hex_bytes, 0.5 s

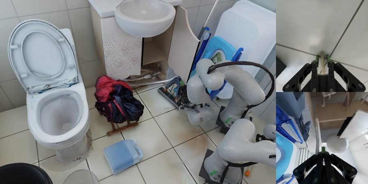R 372 989 1079, -38 -64 67, -87 0 -50, 0. L 971 1281 710, -5 100 -5, 74 1 -68, 34. Camera 1295, 3 72 70, 100 -4 0

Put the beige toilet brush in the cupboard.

800800800800800800FFF7EF800785800800800FFF
